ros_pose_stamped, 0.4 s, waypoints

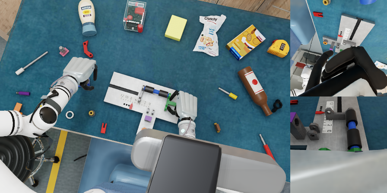R 398 -61 31, 7 76 -65, 100 -10 -1, 25, tips -30 81 134, -35 121 133, -30 80 72, -46 83 67, -64 89 60. L 386 228 189, -18 -55 -81, 97 3 -24, 24, tips 34 81 133, 39 121 132, 32 81 71, 49 85 65, 65 90 57. Camera 194 1 1125, 19 4 -98, 20 -98 0
right_pose: {position: {x: 0.3978, y: -0.0609, z: 0.0306}, orientation: {x: -0.674, y: -0.610, z: -0.307, w: 0.282}}
right_gripper: {position: 0.0253}
right_thumb: {thumb_x: -0.0303, thumb_y: 0.0812, thumb_z: 0.1342}
right_index: {index_x: -0.0350, index_y: 0.1209, index_z: 0.1334}
right_middle: {middle_x: -0.0295, middle_y: 0.0800, middle_z: 0.0722}
right_ring: {ring_x: -0.0464, ring_y: 0.0834, ring_z: 0.0665}
right_little: {little_x: -0.0637, little_y: 0.0889, little_z: 0.0600}
left_pose: {position: {x: 0.3856, y: 0.2277, z: 0.1894}, orientation: {x: 0.637, y: 0.708, z: -0.280, w: 0.121}}
left_gripper: {position: 0.0240}
left_thumb: {thumb_x: 0.0337, thumb_y: 0.0807, thumb_z: 0.1332}
left_index: {index_x: 0.0388, index_y: 0.1207, index_z: 0.1317}
left_middle: {middle_x: 0.0320, middle_y: 0.0805, middle_z: 0.0713}
left_ring: {ring_x: 0.0491, ring_y: 0.0854, ring_z: 0.0652}
left_little: {little_x: 0.0654, little_y: 0.0900, little_z: 0.0573}

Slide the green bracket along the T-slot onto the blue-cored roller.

right_pose: {position: {x: 0.3978, y: -0.0610, z: 0.0303}, orientation: {x: -0.673, y: -0.610, z: -0.308, w: 0.283}}
right_gripper: {position: 0.0281}
right_thumb: {thumb_x: -0.0303, thumb_y: 0.0814, thumb_z: 0.1342}
right_index: {index_x: -0.0350, index_y: 0.1207, index_z: 0.1333}
left_pose: {position: {x: 0.3356, y: 0.3851, z: 0.1887}, orientation: {x: 0.637, y: 0.710, z: -0.216, w: 0.211}}
left_gripper: {position: 0.0298}
left_thumb: {thumb_x: 0.0335, thumb_y: 0.0815, thumb_z: 0.1328}
left_index: {index_x: 0.0387, index_y: 0.1199, index_z: 0.1314}
